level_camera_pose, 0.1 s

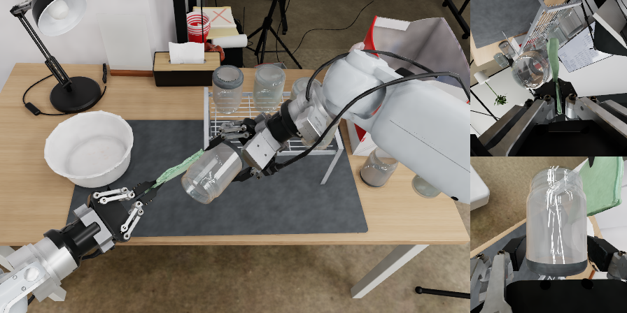R -9 570 386, -71 70 -6, -64 -60 48, 75. L -108 531 322, 65 15 74, -59 -51 63, 6. Camera 857, 3 81 58, 100 -4 0
R498642346429570494436440548075 L473633331565515574441449563006

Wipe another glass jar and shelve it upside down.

R498639346420560495445430546034 L474633330566516573429481568000
